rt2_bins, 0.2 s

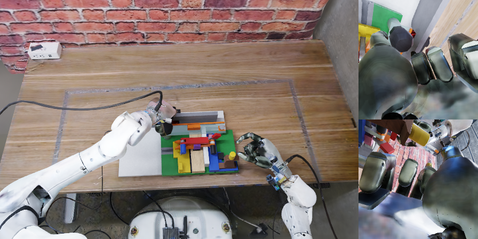R 391 -203 193, -1 87 49, -100 -1 0, 29, tips 41 -141 240, 43 -180 240, 32 -140 150, 53 -143 142, 67 -149 120. L 521 47 132, 0 -3 -100, 93 -36 1, 63, tips -13 131 242, -13 206 239, 4 149 142, 22 154 132, 41 162 118. Camera 0 22 1123, 48 -2 -88, -5 -100 0

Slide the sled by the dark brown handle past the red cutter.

0 128 128 128 128 128 128 173 128 128 128 128 128 128 128 128 128 128 128 128 128 128 128 128 128 140 128 128 128 80 128 128 128 128 128 128 128 128 128 128 128 128 128 128 128
